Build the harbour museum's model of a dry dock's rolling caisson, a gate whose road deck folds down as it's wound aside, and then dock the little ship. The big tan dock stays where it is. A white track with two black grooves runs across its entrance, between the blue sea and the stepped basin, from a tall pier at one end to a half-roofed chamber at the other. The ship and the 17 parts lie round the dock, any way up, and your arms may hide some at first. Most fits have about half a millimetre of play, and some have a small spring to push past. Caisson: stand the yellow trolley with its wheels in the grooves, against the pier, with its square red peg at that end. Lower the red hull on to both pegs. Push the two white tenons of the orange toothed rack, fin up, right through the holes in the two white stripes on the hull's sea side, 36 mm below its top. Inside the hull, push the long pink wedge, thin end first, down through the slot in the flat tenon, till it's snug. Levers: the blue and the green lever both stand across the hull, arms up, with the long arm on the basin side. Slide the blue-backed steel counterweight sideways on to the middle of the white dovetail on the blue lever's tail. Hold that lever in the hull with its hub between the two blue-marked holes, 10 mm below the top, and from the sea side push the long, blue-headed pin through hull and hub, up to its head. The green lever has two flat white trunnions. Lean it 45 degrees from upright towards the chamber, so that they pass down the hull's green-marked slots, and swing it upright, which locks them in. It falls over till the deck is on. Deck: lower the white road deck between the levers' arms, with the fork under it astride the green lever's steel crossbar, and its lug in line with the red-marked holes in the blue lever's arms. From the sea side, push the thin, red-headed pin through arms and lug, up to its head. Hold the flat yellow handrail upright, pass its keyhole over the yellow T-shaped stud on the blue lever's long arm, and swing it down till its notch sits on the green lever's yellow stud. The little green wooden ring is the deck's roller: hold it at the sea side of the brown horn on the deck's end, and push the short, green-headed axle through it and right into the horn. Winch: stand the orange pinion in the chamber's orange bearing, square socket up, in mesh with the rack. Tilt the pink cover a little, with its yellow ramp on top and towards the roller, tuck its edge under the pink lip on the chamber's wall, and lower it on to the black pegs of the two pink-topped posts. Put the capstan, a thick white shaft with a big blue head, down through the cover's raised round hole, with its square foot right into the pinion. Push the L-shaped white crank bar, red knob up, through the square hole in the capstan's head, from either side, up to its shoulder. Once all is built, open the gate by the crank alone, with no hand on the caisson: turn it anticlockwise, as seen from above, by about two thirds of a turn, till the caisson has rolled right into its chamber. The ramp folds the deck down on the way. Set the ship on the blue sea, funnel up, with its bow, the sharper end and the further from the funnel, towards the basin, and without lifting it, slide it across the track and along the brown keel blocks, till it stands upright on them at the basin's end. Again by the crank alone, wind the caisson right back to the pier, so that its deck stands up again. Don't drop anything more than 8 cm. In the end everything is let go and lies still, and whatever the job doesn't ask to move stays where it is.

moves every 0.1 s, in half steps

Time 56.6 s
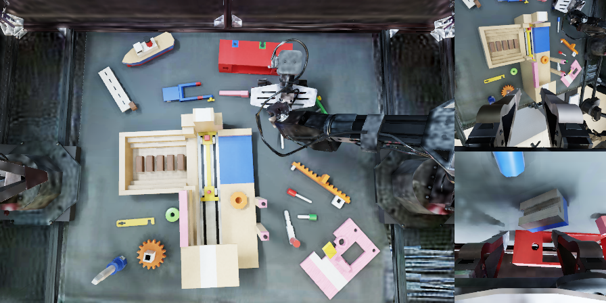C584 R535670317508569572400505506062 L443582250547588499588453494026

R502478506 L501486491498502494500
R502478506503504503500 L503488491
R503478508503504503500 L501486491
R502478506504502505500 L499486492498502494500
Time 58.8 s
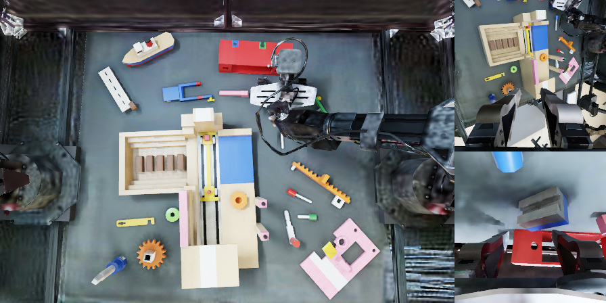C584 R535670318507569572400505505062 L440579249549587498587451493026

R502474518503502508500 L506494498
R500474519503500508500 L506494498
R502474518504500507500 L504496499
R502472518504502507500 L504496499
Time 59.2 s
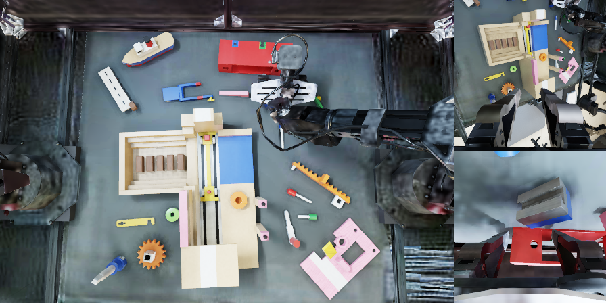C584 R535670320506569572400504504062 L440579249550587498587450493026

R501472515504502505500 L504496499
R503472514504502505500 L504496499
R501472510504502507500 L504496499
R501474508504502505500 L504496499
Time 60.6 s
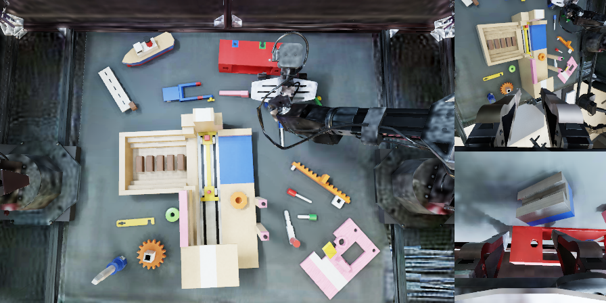C584 R535670321505569572400504504062 L440579249550586498586450493027

R503474508504502505500
R501474508504502505500
R500474506504502505500
R502474506503504508500
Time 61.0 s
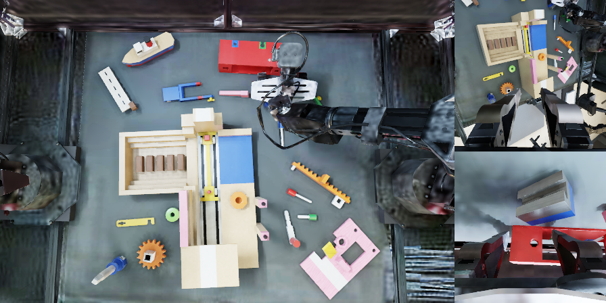C584 R535669321505569572400504504062 L440579249550586498586450493027

R502474506502504506500
R502470506504504507500
R501464508505504509500
R501464508504504507500
R503464508504504507500
R501464508504502507500
R500466506503502508500
R503466508503504508500
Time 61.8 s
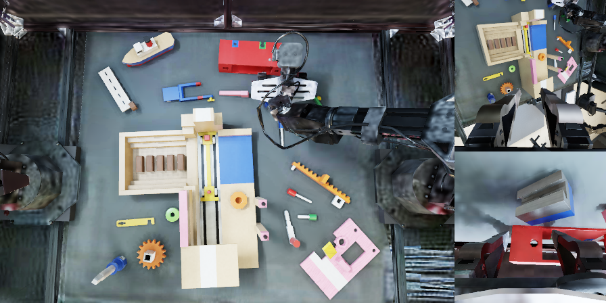C584 R535669321505569572400504504062 L440579249550586498586450493027

R503466508504504507500
R501464508504504507500
R501464508504504507500
R501464508504502507500
R501464508504502507500
R501466508504502507500
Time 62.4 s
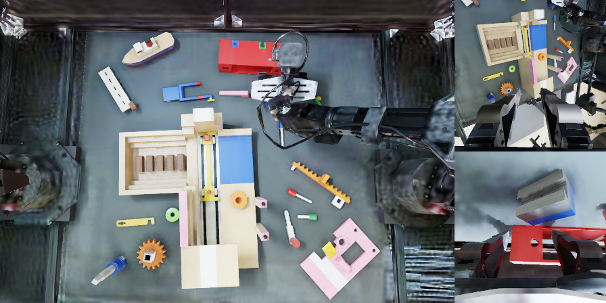C584 R535669321505569573400504504062 L440579249550586498586450493027

R502466506503504508500
R500466506503504508500
R500466506503502508500
R501464508505502509500
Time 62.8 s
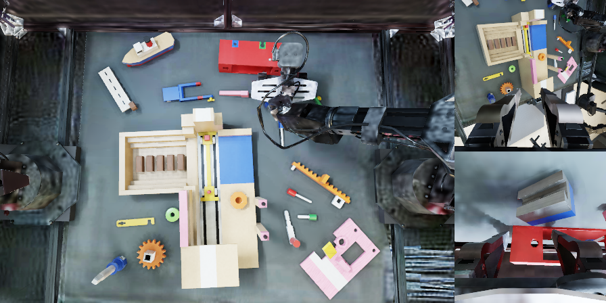C584 R535669321505569572400504504062 L440579249550586498586450493027

R501466508504502507500
R502466506504504507500
R502466506503504508500
R502466506503504508500
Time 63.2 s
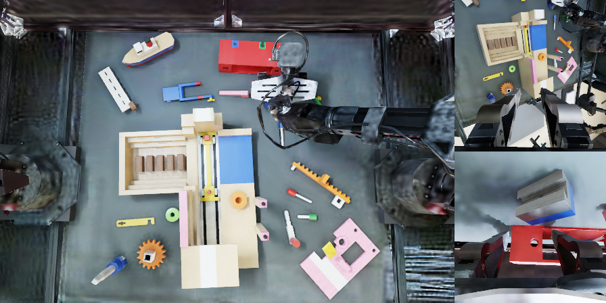C584 R535669321505569572400504504062 L440579249550586498586450493027

R502466506504504507500
R500466506504504507500
R500464506504502507500
R500464506504502507500
R500464506504502507500
R500470506503502508500
R499476504502502506500
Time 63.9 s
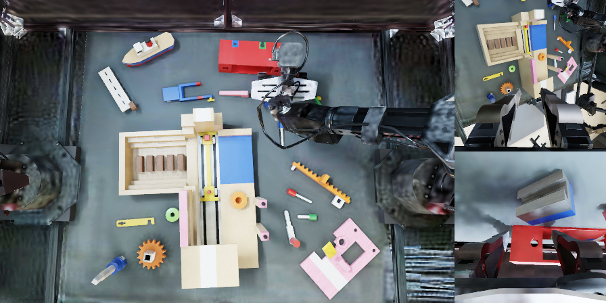C584 R535669321505569572400504504062 L440579249550586498586450493027

R501476504502502506500
R502474506504504505500
R502474506504504505500
R502474506504502505500
R501474504502502506500
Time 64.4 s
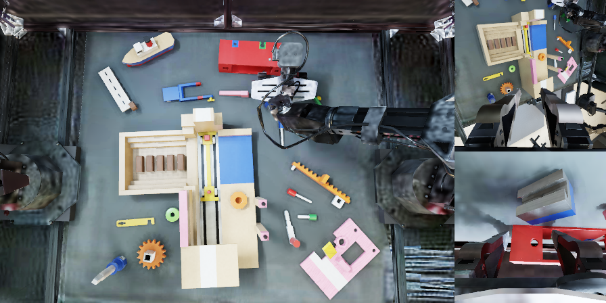C584 R535669321505569573400504504062 L440579249550586498586450493027

R501474504502502506500
R501474504502502506500
R502474506504504505500
R502474506504504505500
R502472506504502505500
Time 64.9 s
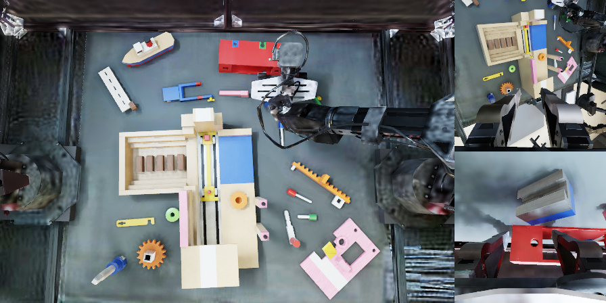C584 R535669321505569572400504504062 L440579249550586498586450493027

R499474504502502506500
R501474504502502506500
R501474504502504506500
R502474506504502505500
R502474506504502505500
R502468506504502507500
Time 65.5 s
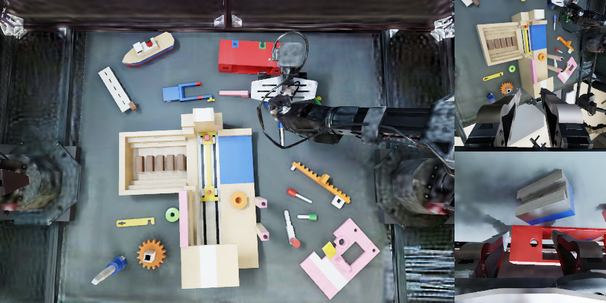C584 R535669321505569572400504503062 L440579249550586498586450493027

R502464506504504507500
R502466506503504508500
R502466506503504508500
R502466506504504507500
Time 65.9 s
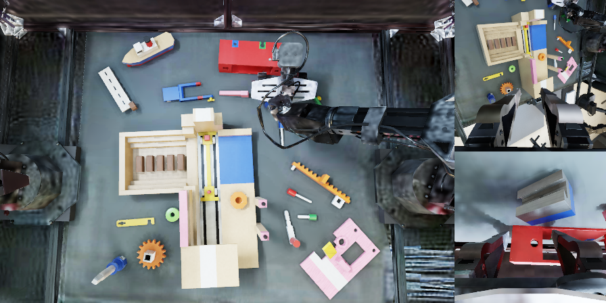C584 R535669321505569572400504504062 L440579249550586498586450493027

R500466506504504507500
R500464506504502507500
R500464506504502507500
R500466506504502507500
R500466506503502508500
R500466506503502508500
R500466506503504508500
R502466506504504507500
R500464506505504509500
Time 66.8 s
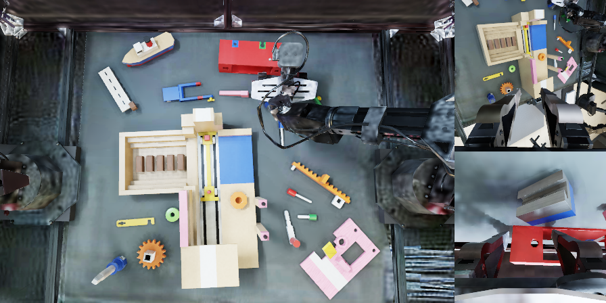C584 R535669321505569572400504504062 L440579249550586498586450493027

R500464506504502507500
R500464506504502507500
R502466506504504507500
R500464506504504507500
R500466506504502507500
R498466507503502508500
R500466506503502508500
R500466506503504509500
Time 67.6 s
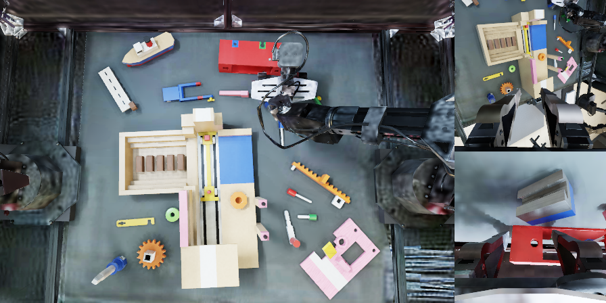C584 R535669321505569572400504504062 L440579249550586498586450493027

R500466506504504507500
R500464506504504507500
R500464506504504507500
R500464506505502509500
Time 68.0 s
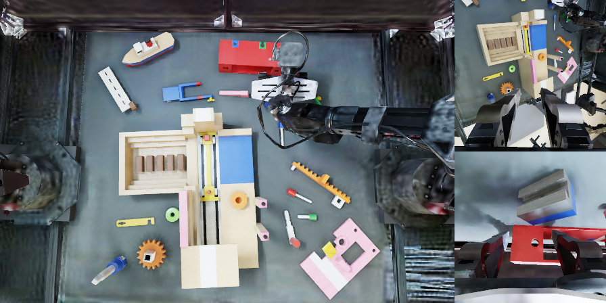C584 R535669321506569573400504504062 L440579249550586498586450493027

R498464507503502509500
R500466506503502508500
R502472506502504506500
R504476505504504505500
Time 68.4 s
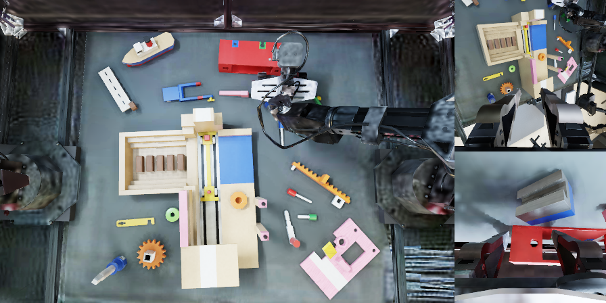C584 R535669321505569572400503504062 L440579249550586498586450493027

R502474506504502505500
R502474506504502505500
R502474506504504505500
R501474504502504506500
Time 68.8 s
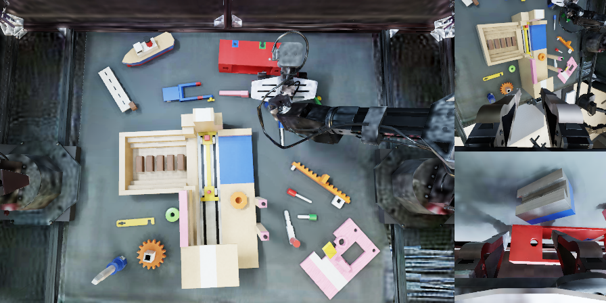C584 R535669321505569573400504504062 L440579249550586498586450493027

R501474504502504506500
R501474504502502506500
R500474506504502505500
R500474506504502505500
R500474506504502505500
R502474506504502505500
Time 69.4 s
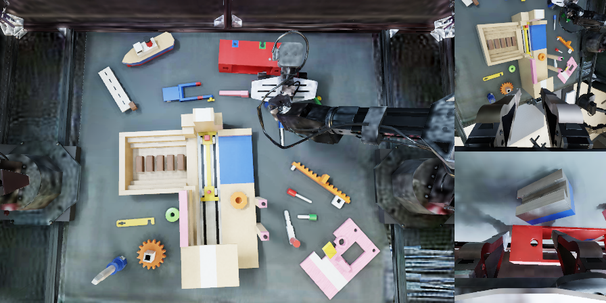C584 R535669321505569572400504504062 L440579249550586498586450493027

R501474504504502505500
R501474504502502506500
R501474504502504506500
R501474504502504506500
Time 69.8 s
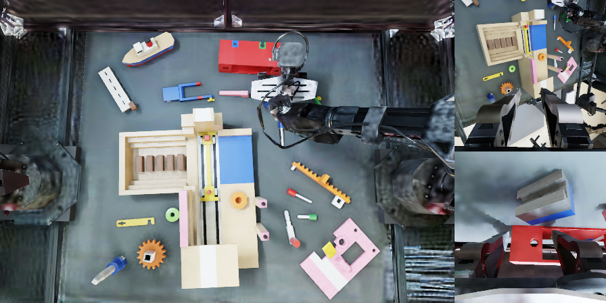C584 R535669321505569572400503504062 L440579249550586498586450493027

R502474506504502505500
R502474506504502505500
R502474506504502505500
R502474506504504505500
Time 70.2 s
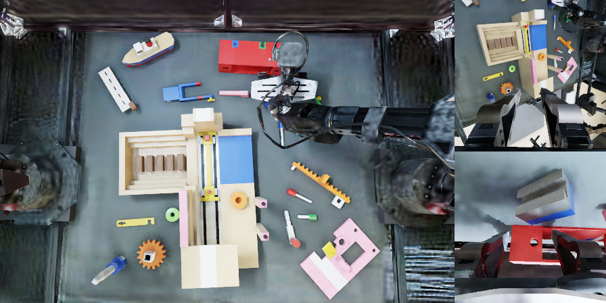C584 R535669321505569572400504504062 L440579249550586498586450493027

R502474506504504505500
R501482504501502504500
R500494500501500502500
R499500498498500501500
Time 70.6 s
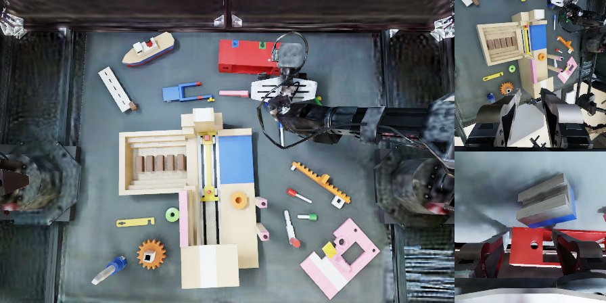C584 R535671321506569572400505503062 L440579249550586498586450493027

R500494500
R499484503
R499480504
R499478504504502505500
R499478504504502505500
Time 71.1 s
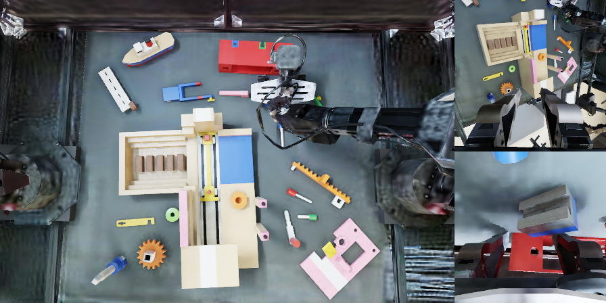C584 R535672321506570571400506502062 L440579249550586498586450493027

R499476503504502505500
R499478503502502506500
R501478504502504506500
R501478504502504506500
R501476502504502505500
R499476503504502505500
R501478504502504506500
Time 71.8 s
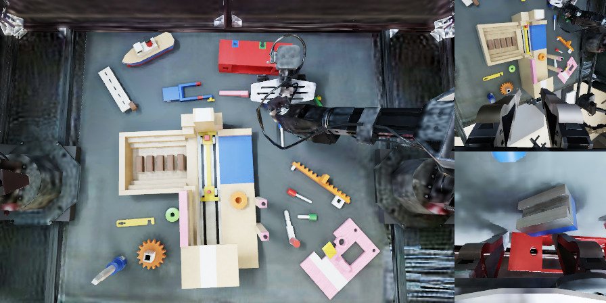C584 R535672321505570572400505502062 L440579249550586498586450493027

R501478504
R501478504
R501476502
R499476503
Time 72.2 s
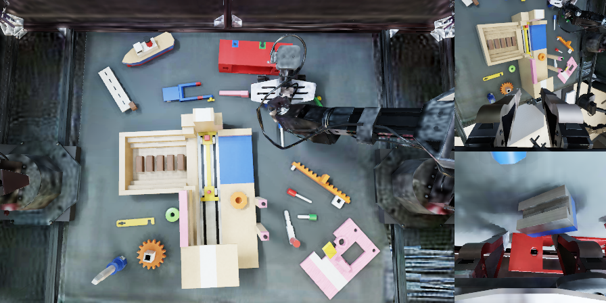C584 R535672321506570571400505503062 L440579249550586498586450493027

R499472504504502505500
R500468506504502505500
R500464506504502507500
R498460507505504509500
R501460508506504506500
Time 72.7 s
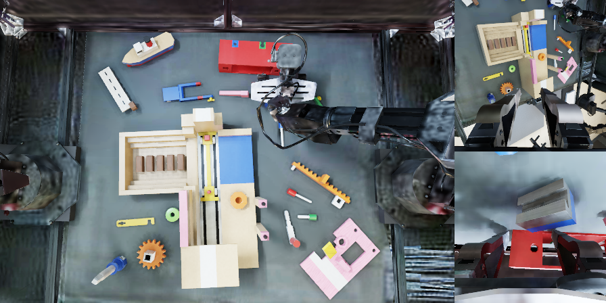C584 R535671321506569572400505503062 L440579249550586498586450493027

R503462508506504506500
R500464506504502507500
R499468504503502508500
R499472504502502506500
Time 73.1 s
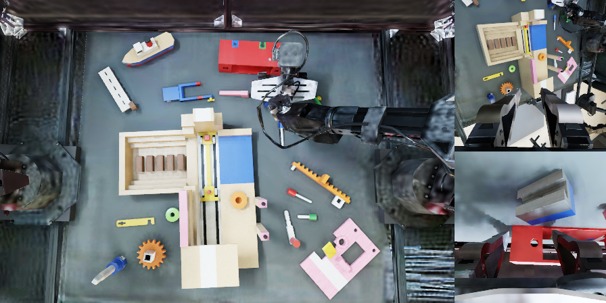C584 R535669321505569572400504504062 L440579249550586498586450493027

R501476504502502506500
R500474506504502505500
R502476506504502505500
R500474506504502505500
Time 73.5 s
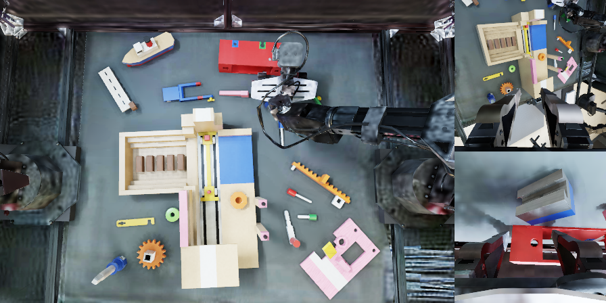C584 R535669321505569572400504504062 L440579249550586498586450493027

R501476504504502505500
R501476504502502506500
R501476504504502505500
R501476504504502505500
R501476504502502506500
R501476504
R501476502
R501476504504502505500
R502474506504502505500
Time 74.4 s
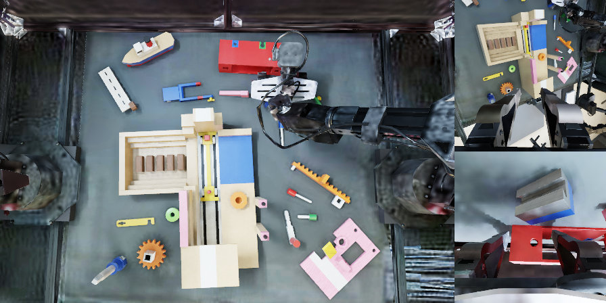C584 R535669321505569573400503504062 L440579249550586498586450493027

R501476504
R503476503
R503476503
R504470505502502506500
R504464505504504507500
R504466505504504507500
R504472505504502505500
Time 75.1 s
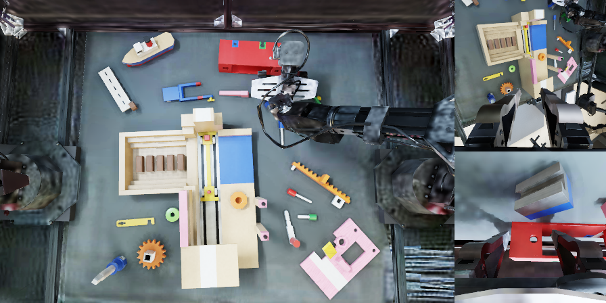C584 R535668322505568573400503504062 L440579249550586498586450493027

R504474505
R504474505502502506500
R504474505502502506500
R503476503
R505476503
R505476503
R505476503
R505478503
R505478503
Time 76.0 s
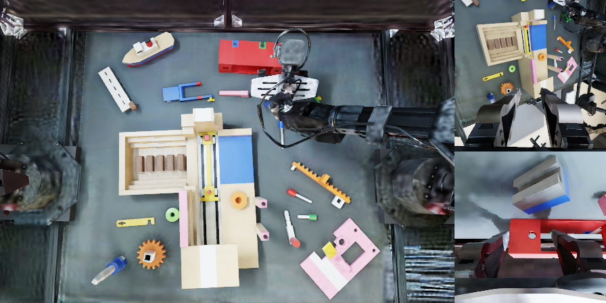C584 R534666322504568573400501504062 L440579249550586498586450493027

R505484503
R507488502
R508486504
R508486504
R508486504
R505488503
R505488503
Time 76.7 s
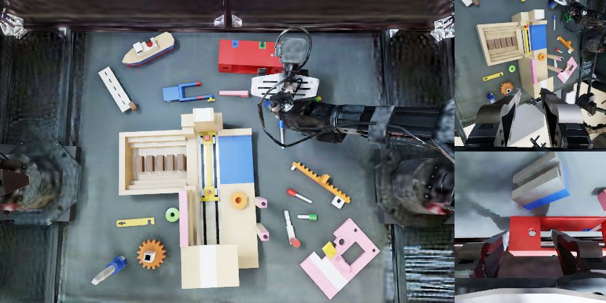C584 R534666322503568573400500505062 L440579249550586498586450493027

R506492500
R506494500
R504492501
R506494500
R506494500
R506494500
R504494501
R504494501
R504496501
R504496501
R503496501
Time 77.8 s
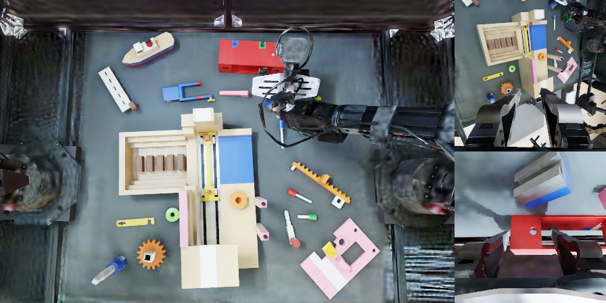C584 R535665322503568573400500505062 L440579249550586498586450493027

R503498501
R503498501
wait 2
R502504499
R502510499499500496500
R501508497
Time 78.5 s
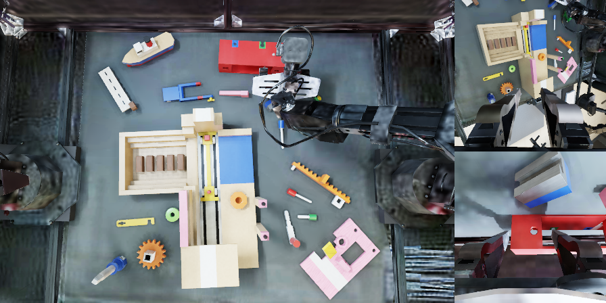C584 R535665322504568573400500505062 L440579249550586498586450493027

R499508498
R499508498
R497508499
R497508499
R497508499
R497508499
R497508499
R497508499
R497506499
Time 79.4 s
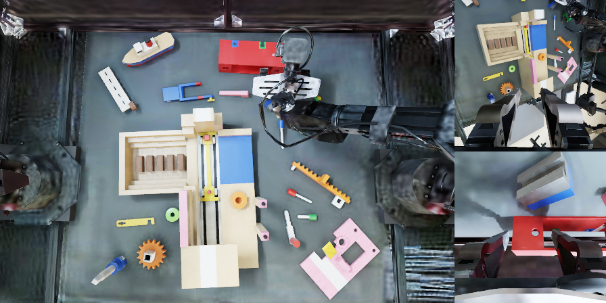C584 R535666322505568573400501505062 L440579249550586498586450493027

R496504499
R496502499
hold
R496500499
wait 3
R496500501
R496498501
hold
R496504506
R497508511
